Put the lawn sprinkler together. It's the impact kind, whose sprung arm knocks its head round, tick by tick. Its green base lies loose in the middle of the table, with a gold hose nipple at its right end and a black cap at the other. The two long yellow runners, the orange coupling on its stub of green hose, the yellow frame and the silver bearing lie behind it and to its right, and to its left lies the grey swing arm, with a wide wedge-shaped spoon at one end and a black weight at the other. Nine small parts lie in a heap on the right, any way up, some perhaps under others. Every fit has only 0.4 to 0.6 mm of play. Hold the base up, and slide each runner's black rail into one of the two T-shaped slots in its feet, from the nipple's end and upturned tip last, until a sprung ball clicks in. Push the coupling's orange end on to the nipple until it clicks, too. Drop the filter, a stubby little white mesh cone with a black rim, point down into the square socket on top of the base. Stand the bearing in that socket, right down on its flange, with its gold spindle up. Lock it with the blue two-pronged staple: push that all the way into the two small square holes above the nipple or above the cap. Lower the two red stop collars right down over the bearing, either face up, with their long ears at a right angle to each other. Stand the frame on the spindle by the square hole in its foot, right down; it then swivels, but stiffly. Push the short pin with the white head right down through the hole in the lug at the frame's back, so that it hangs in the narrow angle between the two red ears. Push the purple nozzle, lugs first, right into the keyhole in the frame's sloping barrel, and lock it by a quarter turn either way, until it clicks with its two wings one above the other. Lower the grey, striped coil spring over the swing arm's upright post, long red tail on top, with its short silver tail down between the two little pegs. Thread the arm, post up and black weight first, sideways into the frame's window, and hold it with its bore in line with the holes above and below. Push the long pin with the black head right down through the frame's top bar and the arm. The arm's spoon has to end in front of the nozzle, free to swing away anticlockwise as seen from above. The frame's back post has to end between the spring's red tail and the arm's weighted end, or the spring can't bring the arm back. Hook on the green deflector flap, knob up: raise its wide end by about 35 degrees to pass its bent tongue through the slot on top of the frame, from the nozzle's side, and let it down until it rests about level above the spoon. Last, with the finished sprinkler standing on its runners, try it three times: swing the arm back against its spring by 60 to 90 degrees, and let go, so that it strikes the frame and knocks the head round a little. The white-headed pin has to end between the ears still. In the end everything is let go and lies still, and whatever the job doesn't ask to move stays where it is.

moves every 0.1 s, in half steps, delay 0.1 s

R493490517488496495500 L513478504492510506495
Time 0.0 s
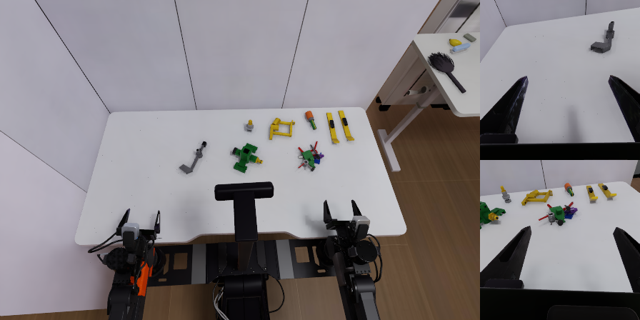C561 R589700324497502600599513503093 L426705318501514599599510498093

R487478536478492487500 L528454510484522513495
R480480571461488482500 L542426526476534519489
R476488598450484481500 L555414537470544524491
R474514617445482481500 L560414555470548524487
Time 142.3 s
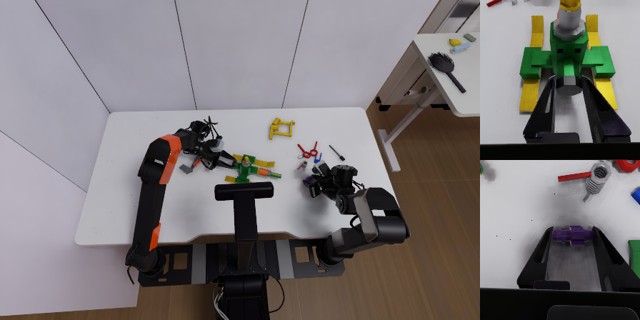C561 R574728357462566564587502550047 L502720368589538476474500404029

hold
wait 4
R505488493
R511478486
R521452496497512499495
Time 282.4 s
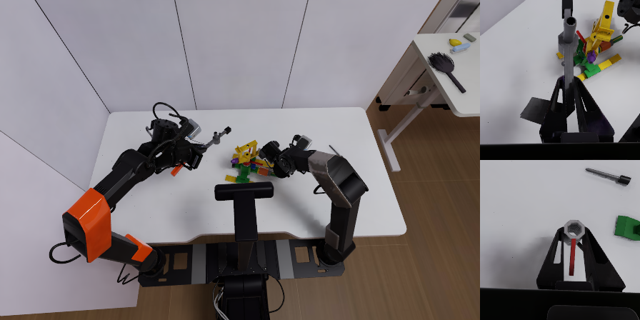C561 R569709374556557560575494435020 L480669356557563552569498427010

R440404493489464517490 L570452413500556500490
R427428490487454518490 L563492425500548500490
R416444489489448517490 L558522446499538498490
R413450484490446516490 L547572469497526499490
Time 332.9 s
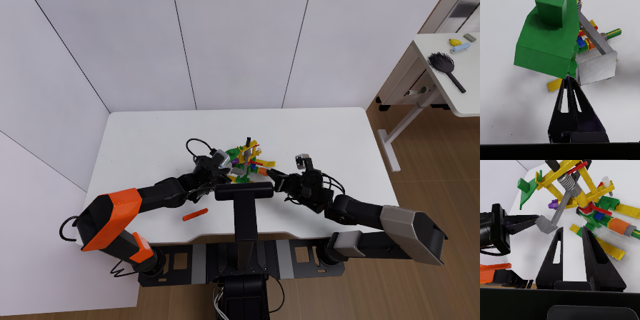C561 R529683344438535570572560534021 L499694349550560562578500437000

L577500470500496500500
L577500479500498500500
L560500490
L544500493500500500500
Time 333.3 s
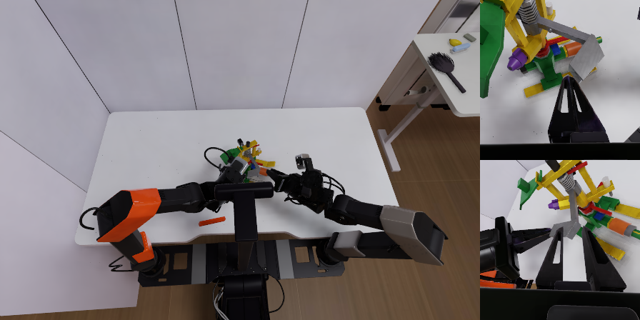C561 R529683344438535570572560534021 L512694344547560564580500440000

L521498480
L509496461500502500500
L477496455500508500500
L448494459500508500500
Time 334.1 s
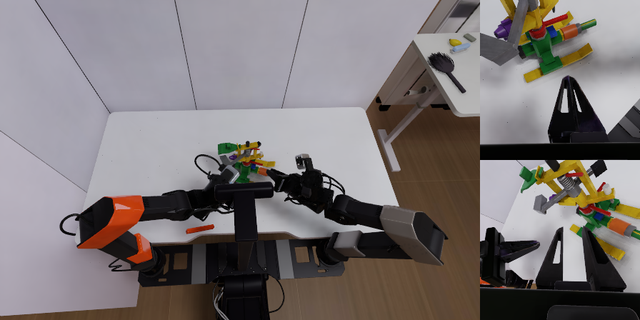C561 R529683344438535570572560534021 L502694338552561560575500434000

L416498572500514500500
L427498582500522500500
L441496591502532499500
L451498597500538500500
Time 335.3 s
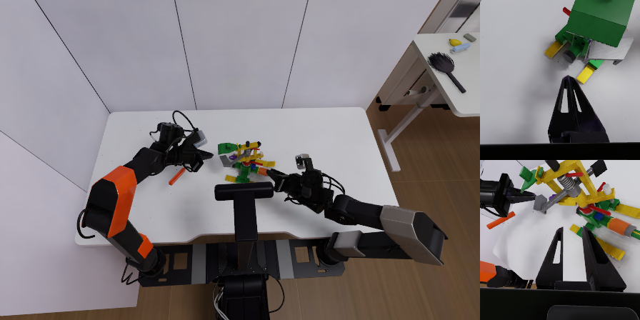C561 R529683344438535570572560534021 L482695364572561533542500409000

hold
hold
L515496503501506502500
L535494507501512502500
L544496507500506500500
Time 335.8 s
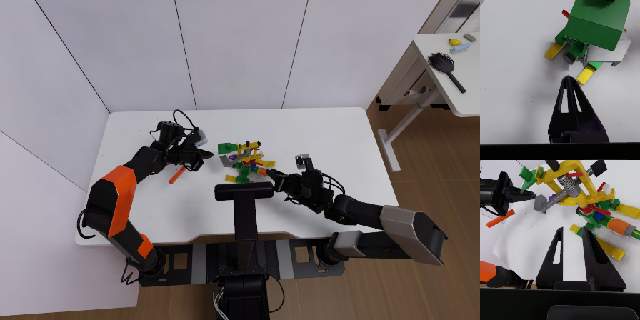C561 R529683344438535570572560534021 L484693365572561532540501408000

L543500500498498501500
L532500470498488501500
L525498444500482500500
L530498422502482499500
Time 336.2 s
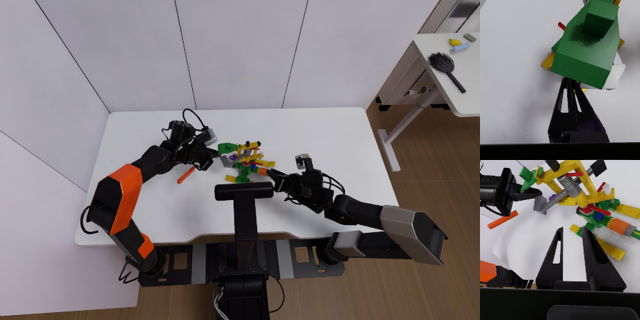C561 R529683344438535570572560534021 L490693363570562535544500410000

L537500418502484499500
L551502424500488500500
L559504431499488498500
L569502447499490498500
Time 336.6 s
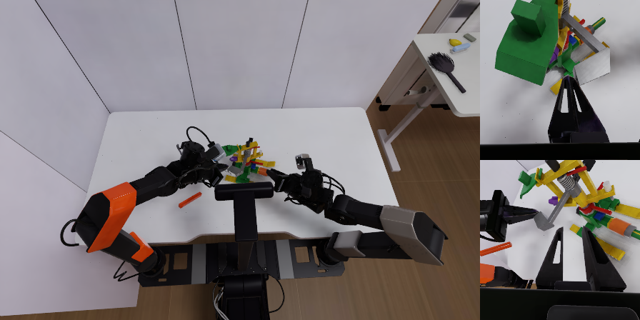C561 R529683344438535570572560534021 L497692351564561546557501418000

L574504455500490500500
L565506469498492501500
L553504477498496501500
L523502470500500500500
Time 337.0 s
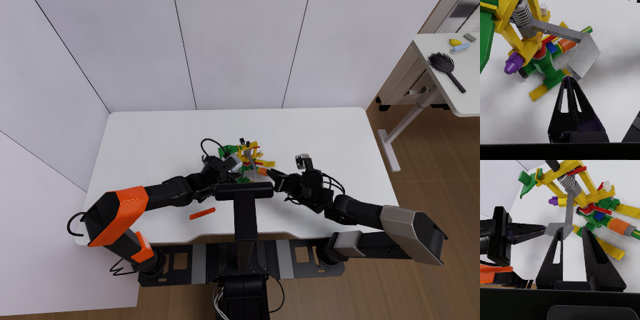C561 R529683344438535570572560534021 L508693344560562551564501423000

L505500457
L471498461499508498500
L443500473499510498500
L417500509500510500500
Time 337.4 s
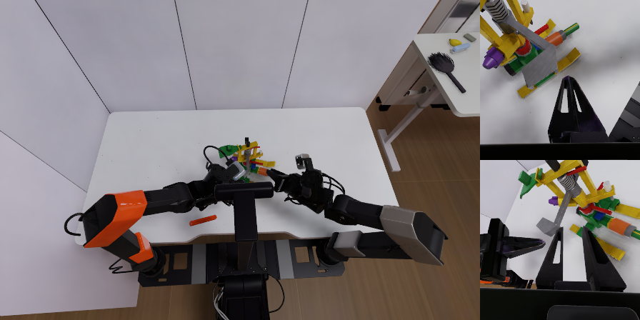C561 R529683344438535570572560534021 L508693337562562548561501421000

L406502537500512500500
L410502566500510500500
L415504580498508501500
L428504593498510501500
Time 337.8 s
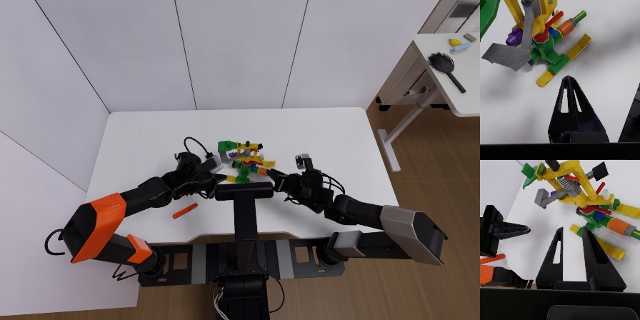C561 R529683344438535570572560534021 L493692343569561540549501413000

L439502601500512500500
L462504605498526501500
L476506607496538502500
L487506597496534502500
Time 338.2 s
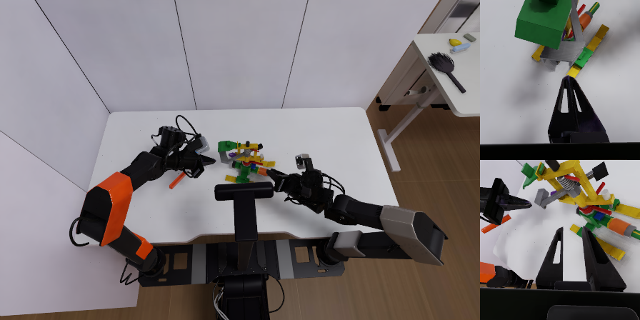C561 R529683344438535570572560534021 L485692359575561525531502405000

L490508581496526502500
L496504545498512501500
L498500523
hold
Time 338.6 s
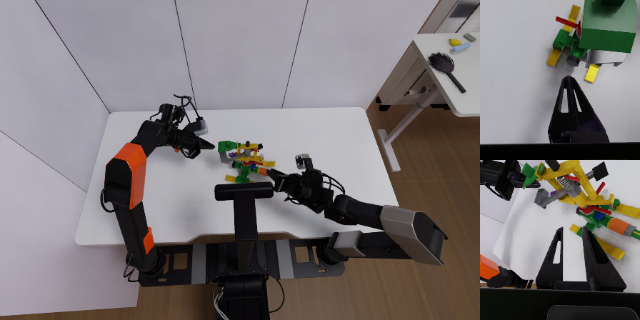C561 R529683344438535570572560534021 L483693372578562513515501401000

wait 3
L515502499498500501500
L532502497498502501500
L539502489500496500500
L539504480500488500500
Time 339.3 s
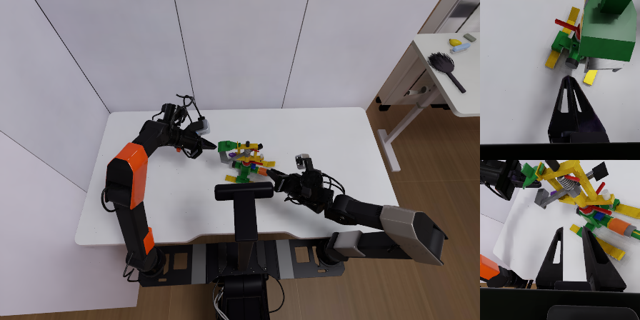C561 R529683344438535570572560534021 L486693372577562513517500401000

L524502450500484500500
L511498429502482499500
L513498419502482499500
L521500418502484499500
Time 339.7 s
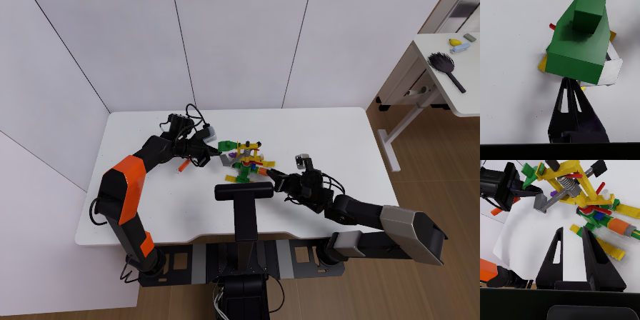C561 R529683344438535570572560534021 L490693364575562524531500405000

L519502441502494499500
L528502445502494499500
L540502446499488498500
L533504450
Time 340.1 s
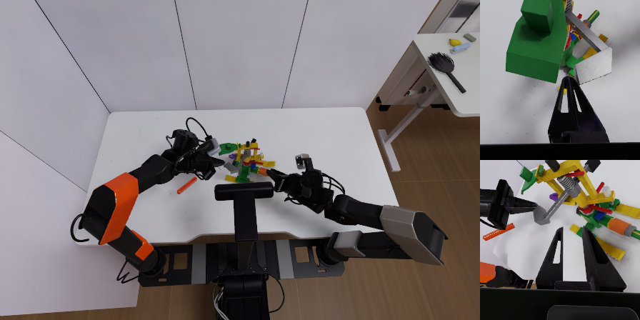C561 R529683344438535570572560534021 L494693355571562533541501409000

L539500458500496500500
L548502462500488500500
L557500457501494497500
L547502469500498500500
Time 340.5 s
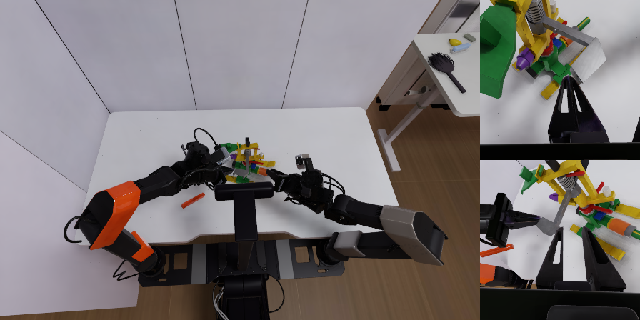C561 R529683344438535570572560534021 L502693348569562538548500412000

L518502466
L497504454500504500500
L474472448501506497523
L457448448499504498523
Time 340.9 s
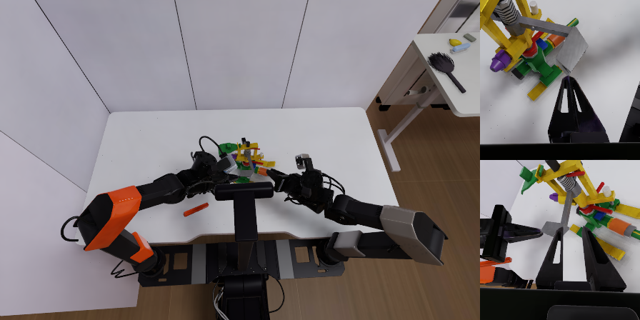C561 R529683344438535570572560534021 L504693341569562538548501412003

L458436463501502497533
L466434477503502496519
L481462489502500499510
L494484496
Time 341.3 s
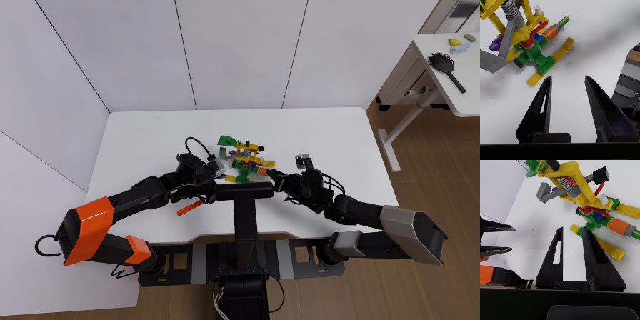C561 R529683344438535570572560534021 L497683334570562537546500411038

hold
hold
hold
hold
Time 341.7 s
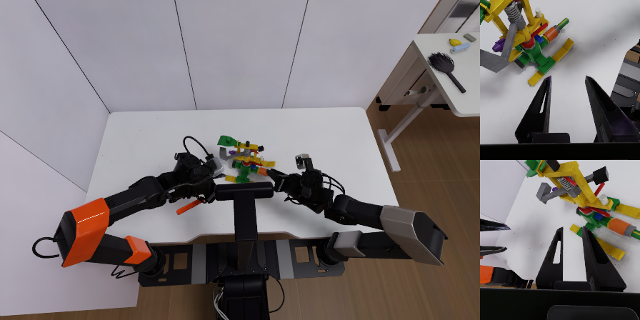C561 R529683344438535570572560534021 L496682334570561537546500411038

hold
hold
hold
hold
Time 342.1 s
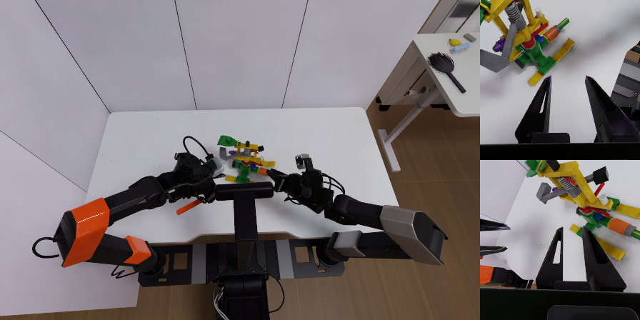C561 R529683344438535570572560534021 L496682334570561537547500412038

hold
hold
hold
hold
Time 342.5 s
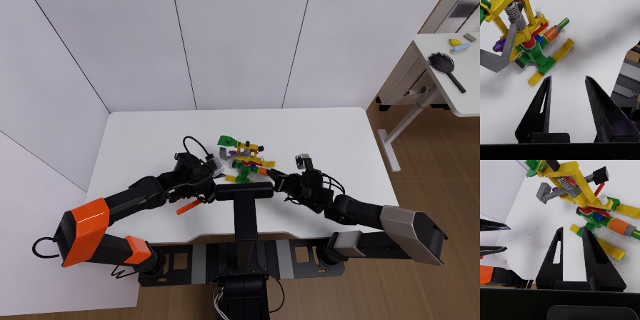C561 R529683344438535570572560534021 L496682334570561537547500412038

hold
hold
hold
hold
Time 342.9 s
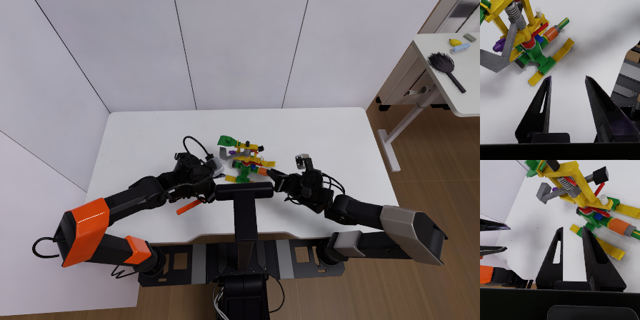C561 R529683344438535570572560534021 L496682334570561537547500412038

done
